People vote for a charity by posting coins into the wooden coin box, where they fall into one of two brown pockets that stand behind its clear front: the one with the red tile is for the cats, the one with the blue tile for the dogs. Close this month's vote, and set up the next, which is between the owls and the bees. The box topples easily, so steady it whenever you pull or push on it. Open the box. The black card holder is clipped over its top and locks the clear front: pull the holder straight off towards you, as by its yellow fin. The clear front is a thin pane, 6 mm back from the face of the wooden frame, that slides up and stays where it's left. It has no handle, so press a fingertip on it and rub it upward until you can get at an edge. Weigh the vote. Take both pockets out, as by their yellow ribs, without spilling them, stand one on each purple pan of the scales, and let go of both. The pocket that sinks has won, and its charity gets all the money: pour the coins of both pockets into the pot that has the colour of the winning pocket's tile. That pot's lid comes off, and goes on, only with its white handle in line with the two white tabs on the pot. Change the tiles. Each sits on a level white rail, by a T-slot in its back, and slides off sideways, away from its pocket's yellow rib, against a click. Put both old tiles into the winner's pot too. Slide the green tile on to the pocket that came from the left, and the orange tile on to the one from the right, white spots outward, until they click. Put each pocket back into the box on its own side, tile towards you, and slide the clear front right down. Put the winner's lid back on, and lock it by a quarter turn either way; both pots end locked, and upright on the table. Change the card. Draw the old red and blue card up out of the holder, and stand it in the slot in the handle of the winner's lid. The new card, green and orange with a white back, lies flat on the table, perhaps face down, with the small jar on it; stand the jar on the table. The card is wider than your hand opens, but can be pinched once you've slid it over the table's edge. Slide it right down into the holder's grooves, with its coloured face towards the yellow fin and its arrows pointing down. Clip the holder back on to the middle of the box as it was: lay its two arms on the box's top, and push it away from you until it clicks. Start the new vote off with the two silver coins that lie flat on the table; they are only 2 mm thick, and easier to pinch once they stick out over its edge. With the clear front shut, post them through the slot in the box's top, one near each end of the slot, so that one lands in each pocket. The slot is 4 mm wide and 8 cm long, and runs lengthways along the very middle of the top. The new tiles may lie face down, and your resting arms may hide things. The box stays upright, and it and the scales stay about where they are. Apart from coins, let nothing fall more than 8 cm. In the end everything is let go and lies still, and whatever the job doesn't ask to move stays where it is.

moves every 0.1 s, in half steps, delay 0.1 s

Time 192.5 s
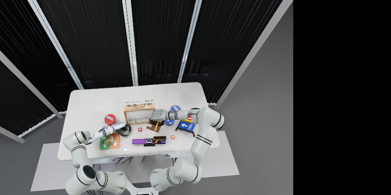C557 R511767369491589454404504526006e570670334 L459803369577537448556499583025e400717328

L498504498
L498504498
L498504498
L498504498
L498504498
L500504498
L500504498
L500504498
L500504498
L498504498500500502520
L500504498500500502520
L500504498498500502516
